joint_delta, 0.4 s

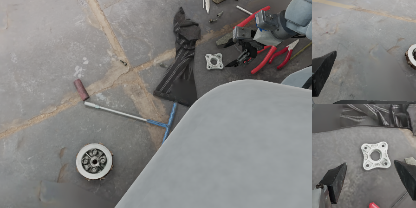R joints -96 37 34 63 20 10 -46, 229 -534 76, 43 33 -84, 62 -79 0, 67. L joints 115 -74 -29 -123 -10 14 -1, 295 202 237, 80 -14 -58, -16 -99 1, 101. Camera 88 28 1203, 19 -25 -95, -80 -61 0

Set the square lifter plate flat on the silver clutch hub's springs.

R547502470452480512488499
